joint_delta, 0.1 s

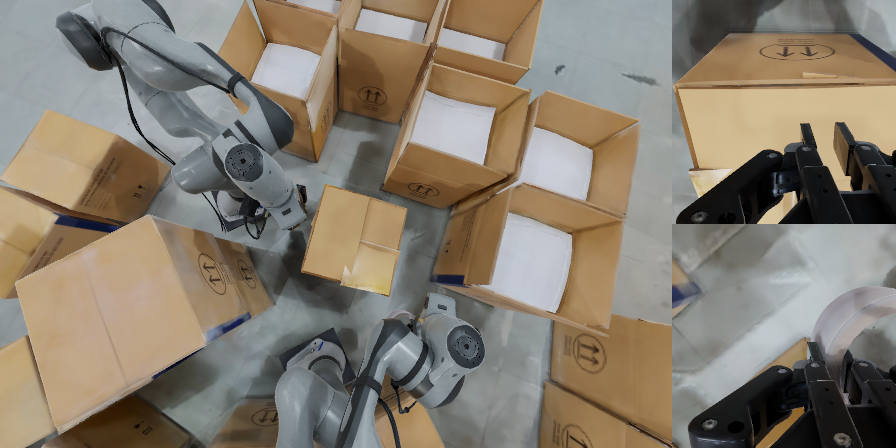R joints 28 -35 -18 -160 -19 125 -70, 337 -325 399, 1 -9 -100, -100 -9 0, 14. L joints -79 -61 18 -165 22 113 -34, 164 120 471, 13 -11 -98, 66 75 0, 20. Camera 184 -78 1204, 8 17 -98, 90 -44 0

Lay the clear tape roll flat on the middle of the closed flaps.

R528521530521528492534486 L500500500500500500500499
